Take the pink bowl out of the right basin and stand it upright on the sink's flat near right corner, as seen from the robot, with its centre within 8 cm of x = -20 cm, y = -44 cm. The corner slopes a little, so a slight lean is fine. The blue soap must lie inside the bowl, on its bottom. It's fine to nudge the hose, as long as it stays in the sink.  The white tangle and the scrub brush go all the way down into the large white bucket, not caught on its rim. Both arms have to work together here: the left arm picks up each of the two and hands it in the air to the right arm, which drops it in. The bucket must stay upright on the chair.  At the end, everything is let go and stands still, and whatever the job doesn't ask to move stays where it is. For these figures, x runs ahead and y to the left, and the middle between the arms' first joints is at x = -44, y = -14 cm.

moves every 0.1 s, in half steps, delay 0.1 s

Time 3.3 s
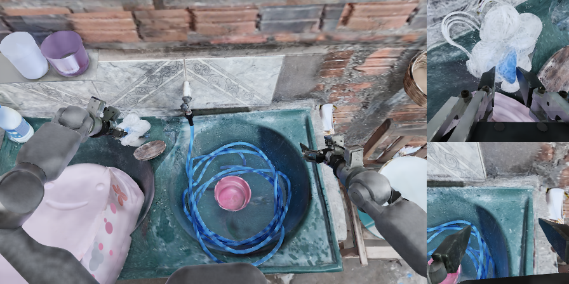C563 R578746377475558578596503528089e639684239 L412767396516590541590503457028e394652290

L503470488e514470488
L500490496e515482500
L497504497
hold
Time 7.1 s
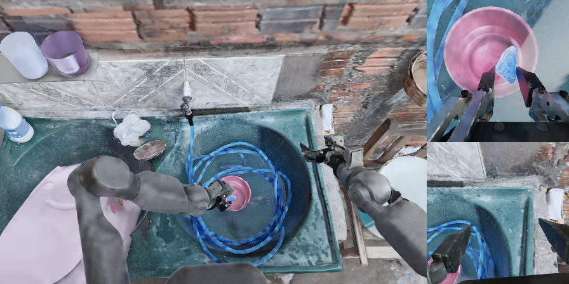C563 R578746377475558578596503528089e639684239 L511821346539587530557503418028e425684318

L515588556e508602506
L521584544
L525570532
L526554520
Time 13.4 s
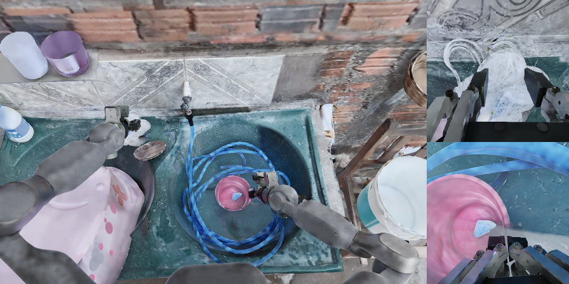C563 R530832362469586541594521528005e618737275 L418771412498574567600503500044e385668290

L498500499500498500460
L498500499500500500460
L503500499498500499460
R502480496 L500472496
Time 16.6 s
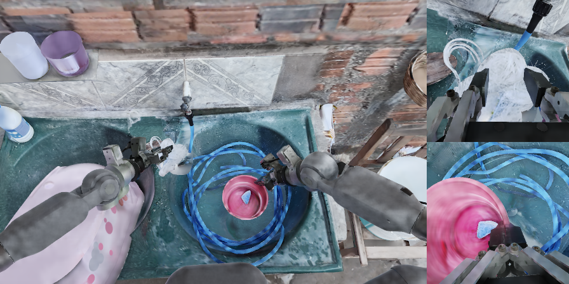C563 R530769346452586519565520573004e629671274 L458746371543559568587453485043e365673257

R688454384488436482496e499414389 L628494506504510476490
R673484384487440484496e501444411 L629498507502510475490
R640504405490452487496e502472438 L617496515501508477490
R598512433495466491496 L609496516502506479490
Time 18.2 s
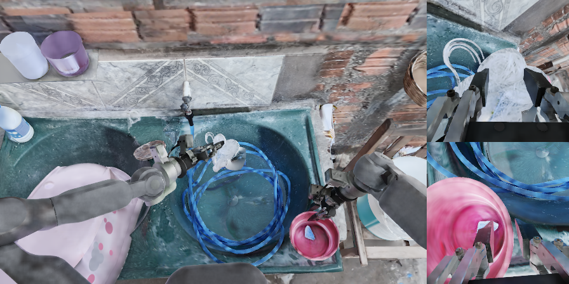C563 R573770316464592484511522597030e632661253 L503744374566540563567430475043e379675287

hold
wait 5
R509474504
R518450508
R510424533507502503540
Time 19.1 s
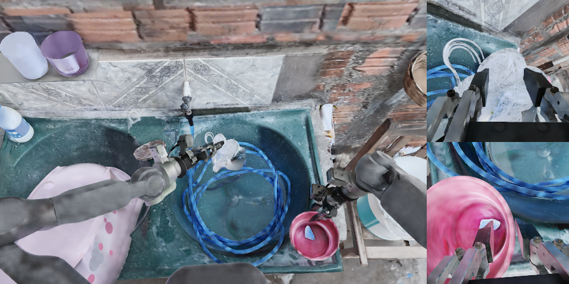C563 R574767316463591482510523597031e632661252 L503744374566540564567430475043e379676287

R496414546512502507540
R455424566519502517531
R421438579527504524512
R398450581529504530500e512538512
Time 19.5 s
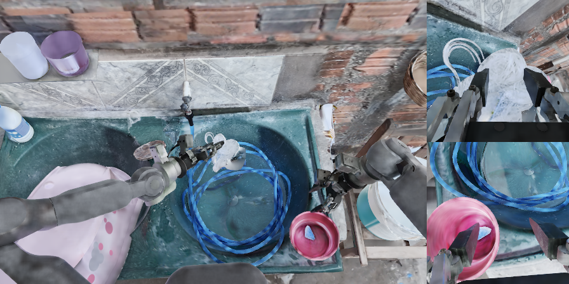C563 R569753326456589492511514598069e632660250 L503744374566540564567430475043e379676287

R393452578529502530500
R391452578527502529500
R394454577527502529500
R400460571526500526500e494512539
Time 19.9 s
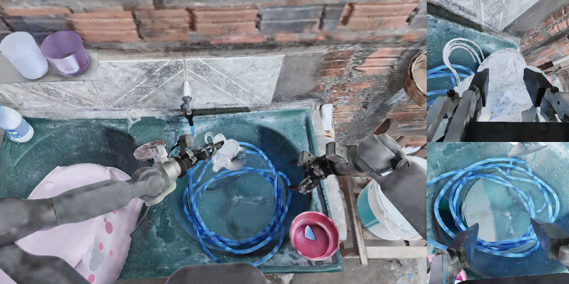C563 R548742343438577511513496599070e633664254 L503744374566540564567430475043e379676287

R405462566524500525500e493508543
R424470550517500520500
R444480535512500514500
R473492519506502507500
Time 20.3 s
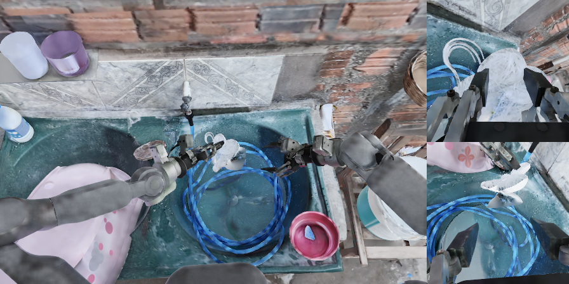C563 R532735355426564523516484597070e632665261 L503744374566540564567430475043e379676287

R490498504
hold
hold
hold
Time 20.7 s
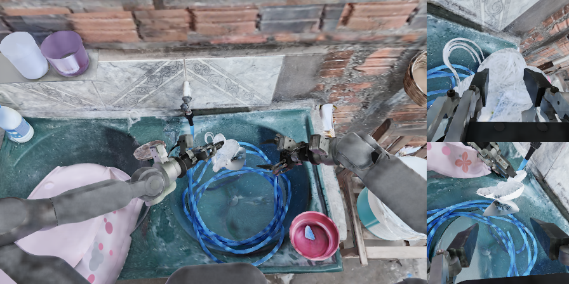C563 R529735356425562524517482597070e631665263 L503744374566540564567430475043e379676287

hold
R480512507502498501500
R464524513503498503500
R446542514
R439550515501500503500
R438550513e469498563
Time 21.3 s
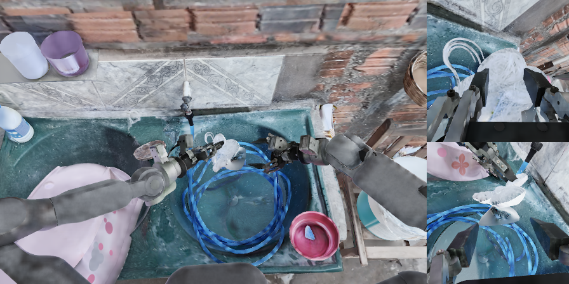C563 R522739360424560526517480596070e628663270 L503744374566540564567430475043e379676287

R441552510
R448542510
R457536510
R476520505500498500460
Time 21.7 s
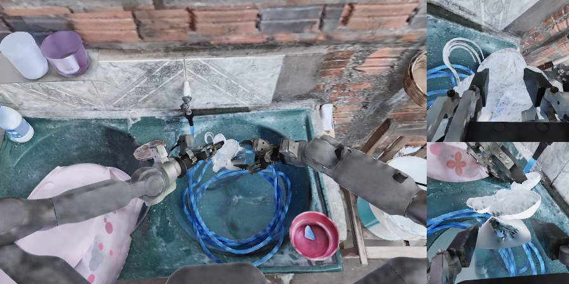C563 R511748363424559526517480597070e622662280 L503744374566540564567430475043e379676287

R491508501500498500460
R499500502500500500460
R499500502500500500460
R500500500500498500467
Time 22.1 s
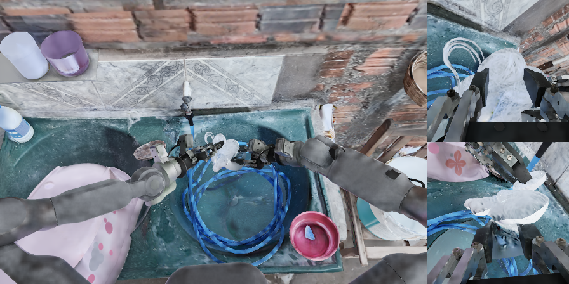C563 R509750363424559525517481597031e620662283 L503744374566540563567430475043e379676287

R500500500500498500471
R500500500501500498471
R500500500501500498471
hold
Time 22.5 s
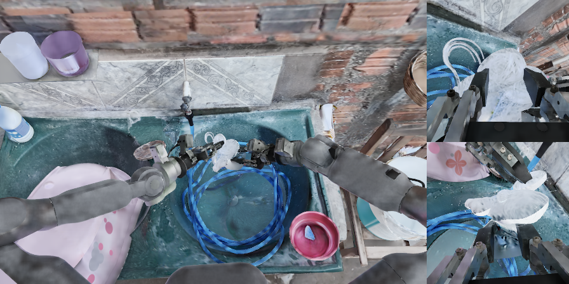C563 R509750363424559525517481597030e620662283 L503743374566540563567430474043e379676287

hold
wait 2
L500500500500500500523
L500500500500500500523
L500500500500500500520
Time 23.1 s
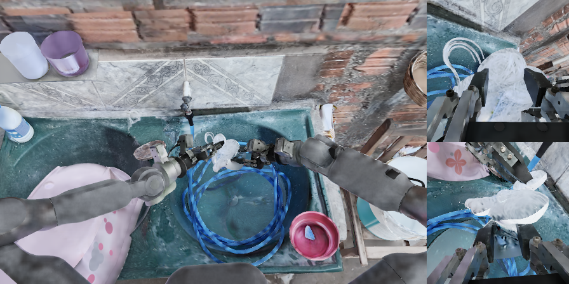C563 R509750363424560525516480597030e620662283 L503743374566540563567430474050e379676287

L500500500500500500508
hold
hold
hold
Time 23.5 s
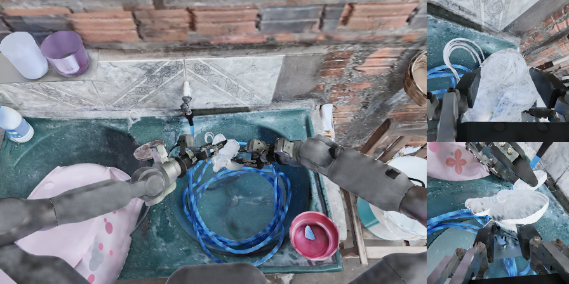C563 R509750363424560525516480597030e620662283 L503744374566540563567430475064e378676286

hold
R526504505 L481490483
R553508507 L464480467
R600512516499504497490 L443470450501502503500
R627510519497508492490 L429470442502504505500
R642498514494512482490e544524432 L424482455508516512524
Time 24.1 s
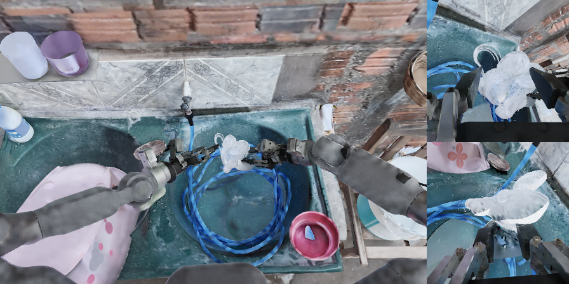C563 R518751363424561523515481597030e623664279 L495741368566541563567430475064e373675278

R644488509491514475490e540520430 L422498474511524520524
R641472505489516474490 L411514499512526527519
R641470505488516471490 L410518512514528530507
R644472504489516469490 L408522517514528530500
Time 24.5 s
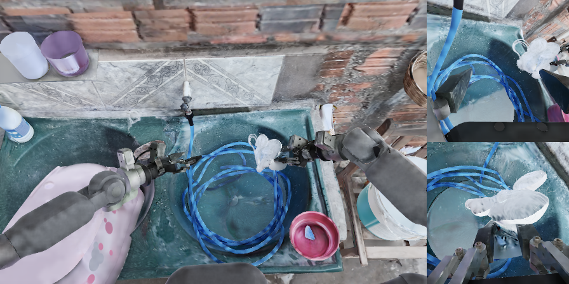C563 R546751363437574524519485597030e630667267 L481741361570546555570441459087e365676261

R643472502490516467490 L407522519514528530500
R642478497489516469490e506500474 L406528523514528530500
R640482497489514469490e505498483 L403534528514528530500
R639488494488516471490 L401544534514528530500
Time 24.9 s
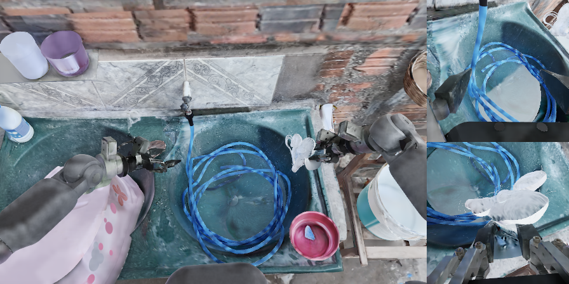C563 R578747362461590521526489596030e632664260 L461747363570557542568464436088e365675259

R641490490487516469490 L400550540514526530500
R641498484487514469490 L397560548512526529500
R640504481488514471490 L396566550510526528500
R640512477488516471490 L398568552511524526500
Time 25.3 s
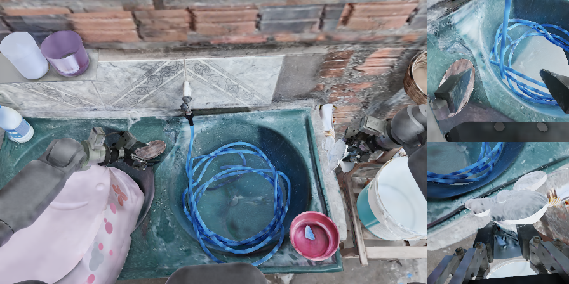C563 R605746359483597515532491594030e631661258 L443757369566567533557484420088e368672267

R642514473486514470490 L403566550511520524500
R640518468486514470490 L423552539507516520500
R640524468486514470490e482470512 L443538528505512515500
R637530463486514470490e481472518 L469520517503506508500
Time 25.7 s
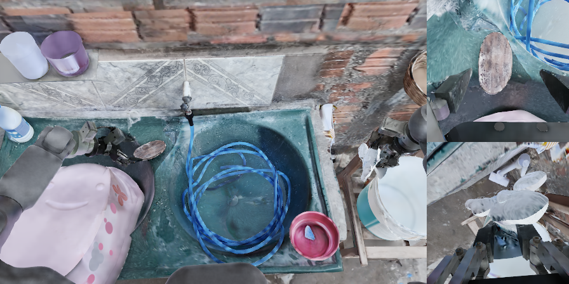C563 R632749354504600507539492592030e629657259 L427769377560574529546497411088e373672277

R643528461486514470490 L485510505
R635536459488514473490 L498504499
R629544463488512473490
R612558467488510477490
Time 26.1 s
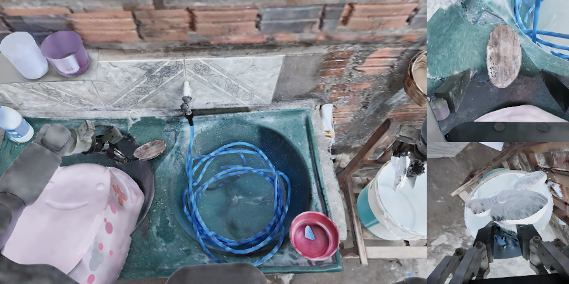C563 R659755348524597499545490589030e627655263 L424770379559575529545499411088e374673279

R602568469489510480490
R586584471491508485490
R574596473492506488490
R558614477495504491490
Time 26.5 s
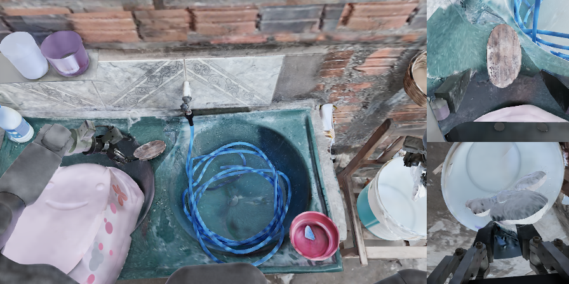C563 R676766344535593492548489587030e626659269 L424770379559576529545499411088e374673279

R548624479496504494490
R535628480494504498490
R529626484
R521602487e498564532
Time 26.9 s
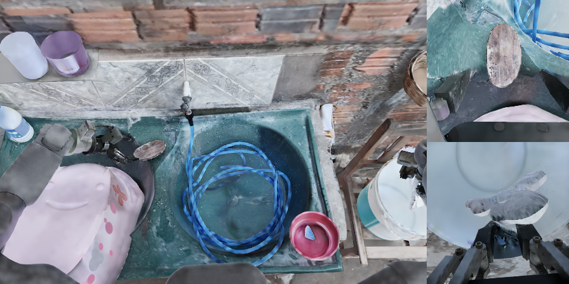C563 R685792341538592490549489586030e627672278 L424771379559576529545499411088e374673279

R516576487e498552521
R509540493500500500540
R507514494500500500540
R504500500501500498535
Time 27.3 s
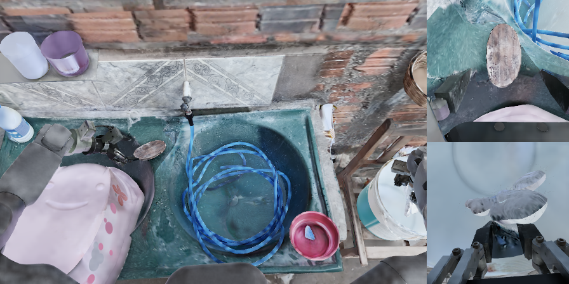C563 R687804340538592489549490586043e626681282 L424771379559576529545499411088e374673279

R504500500501500498517
R503500497500500500505
R503500497
hold
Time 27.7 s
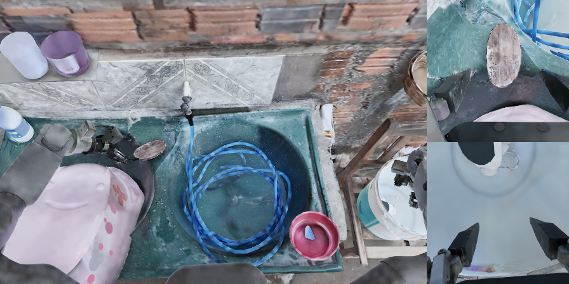C563 R687804340538592489549490587069e626681282 L424771379559576529545499411088e374673279

hold
hold
hold
hold
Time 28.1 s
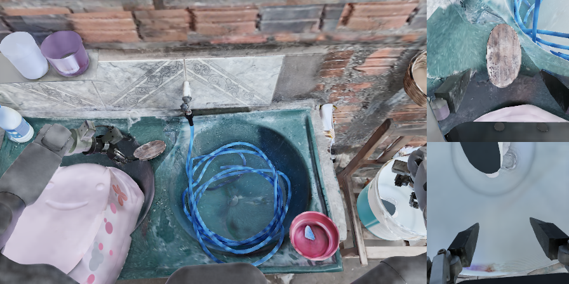C563 R688804340538592489549490586069e626681282 L424771379559576529545499411088e374673279

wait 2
R496476500 L517520507504500502500
R488450502 L535542515506500500500
R474418511 L547554511504502500500
R463400515503500503500 L545554512504502500500
R447396523505500509500 L538544514
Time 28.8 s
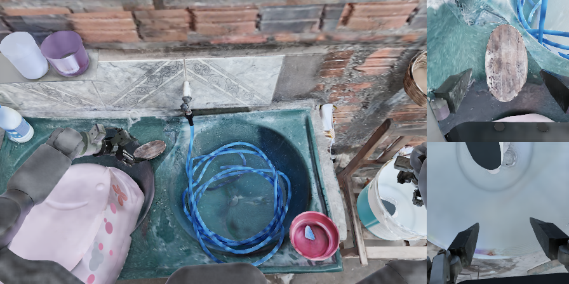C563 R685793340539592488549491587069e628675278 L430778382558575532544503410088e376676283

R438400524506500511500 L532538511
R422410526505498513500 L514520508500500500460
R412420528506498516500 L502506505500498500460
R397434532508498521500 L496498505500498500460
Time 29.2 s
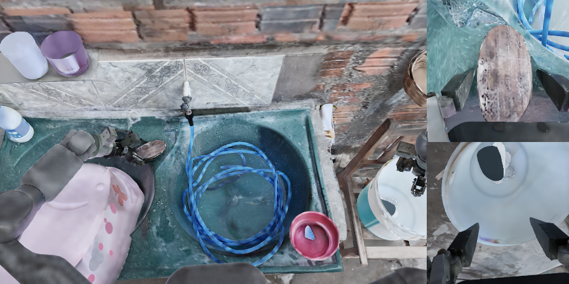C563 R674777343532594490550492586069e628666271 L436784383559575531543503410081e379678288

R388444533510498524500 L497498503500498500460
R379454535508496527500 L497498503500498500460
R371460537510496528500 L497498503500498500460
R371462537510496528500
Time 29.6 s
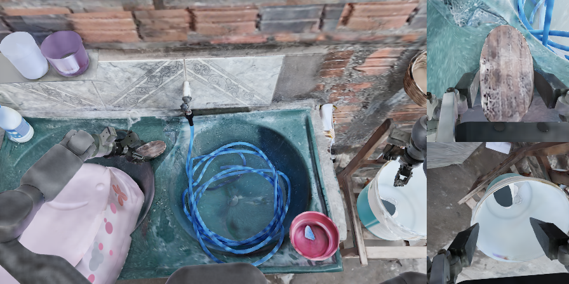C563 R649765349514599496550497587069e628661267 L436784383559575531544503410065e379678287

R370464534509496530500
R371464532509496530500e491482501 L498472499
R370466530509496530500e491482501 L499444497
R373466522508496527500 L511420479
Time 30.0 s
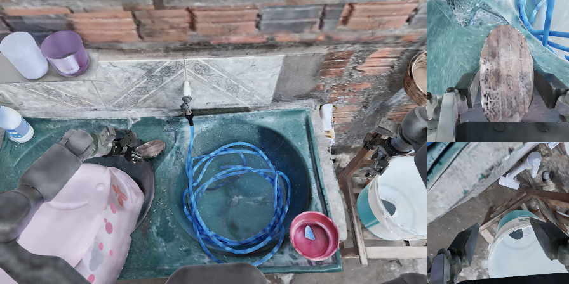C563 R623758356492600502548502588069e628660266 L435782383558575532545503411065e378677286

R371468517509496530500 L522414457
R367468516510496533500 L528434449
R369470512510496533500 L530452450
R369472507509496534500e508512491 L519480467
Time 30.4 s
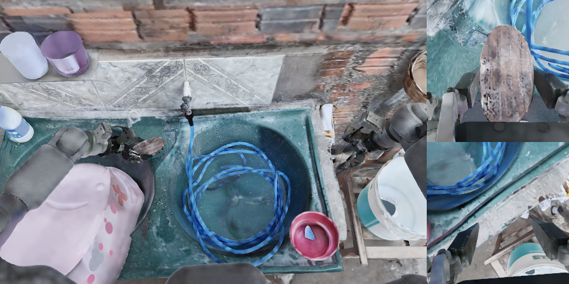C563 R597752360470595508545506589069e629661265 L438767377558575533545504411065e374670277

R367476500509496534500e508516491 L510492487
R369478497509494534500 L503500497
R364476492510494537500 L502500496
R366480489510496537500 L502500496
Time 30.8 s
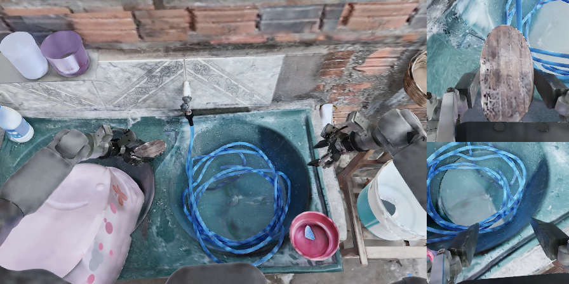C563 R571746361448584514541511590069e631665263 L439765374558575532545504411065e373669274

R364480483510494539500
R373482483509494536500
R381486482508496532500
R407490484505496524500
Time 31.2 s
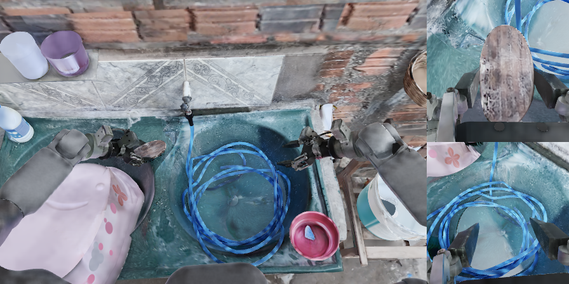C563 R546741359427566519536514592069e633671263 L439765374558575532544504411065e373669274

R428494485503496519500
R464498493502498510500e501516507
R487502495e504512502
hold
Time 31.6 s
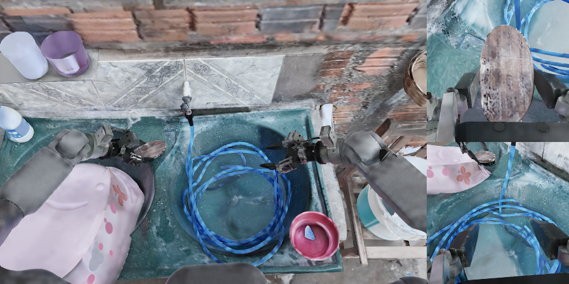C563 R534740358420557519533515593069e633673264 L439765374558575532544504410065e373669274

hold
hold
L515492491509508499490
L530486480515514500490
L552474465525522502490
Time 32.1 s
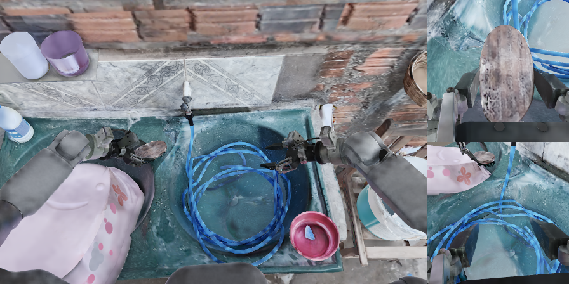C563 R534740358420557519533515593069e633674264 L441765373559574533541507409065e372669273

L564466456532530502490
L575462451534532501490
L576466454536532502490
L579470462540532504490
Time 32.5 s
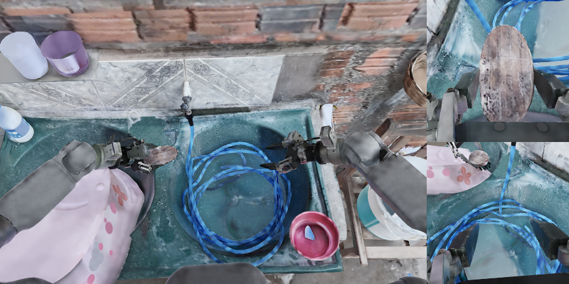C563 R534740357420557519533515593069e633674264 L450759367563568536525526407065e369668267

L580476469540530504490
L580482480539528506490
L579486488541526506490
L581492493541526506490
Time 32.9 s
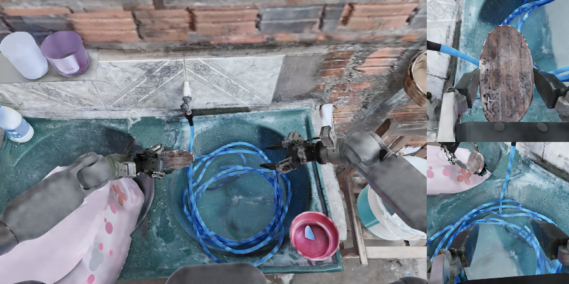C563 R534740357420557519533515593069e633674264 L465755362568560542504554416065e368668264

L581498493540526508490
L580498497540526508490
L581498498540524508490
L578498500540524508490
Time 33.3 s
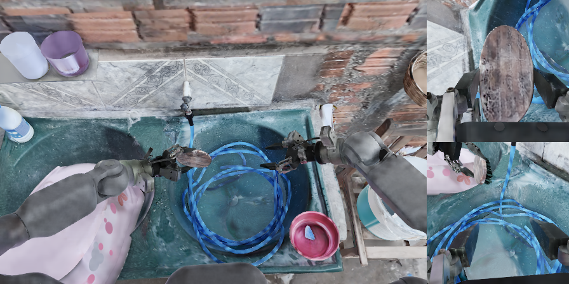C563 R534740357420557519533515593069e633674264 L482753363573550547484579441065e373667272

L579498499540524508490
L575498502541524506490
L579500499540524508490
L573502503538522507490
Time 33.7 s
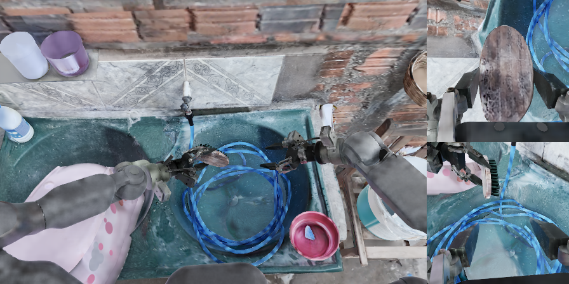C563 R534740357420557519533515593069e633674264 L497752363578540547471591471065e379667282

L568498505538522507490
L550500506528516505490
L539498506520512504490
L519500506510504502490
